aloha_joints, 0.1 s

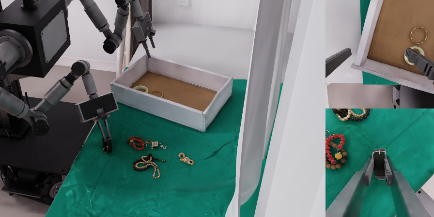R joints 118 -114 -119 -95 -42 118 56, 347 -176 68, 38 -37 -85, -70 -72 0, 16. L joints -118 -85 106 -134 -13 142 -25, 393 401 165, 30 0 -95, 1 -100 1, 92. Camera 880 -1479 1275, -18 78 -61, 98 22 0
[-2.061, -1.486, 1.842, -2.345, -0.222, 2.487, -0.444, 1.00, 2.066, -1.988, -2.083, -1.658, -0.732, 2.056, 0.985, 0.18]

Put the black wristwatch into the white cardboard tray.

[-2.061, -1.486, 1.842, -2.345, -0.222, 2.487, -0.444, 1.00, 2.074, -1.993, -2.081, -1.664, -0.738, 2.069, 0.973, 0.00]
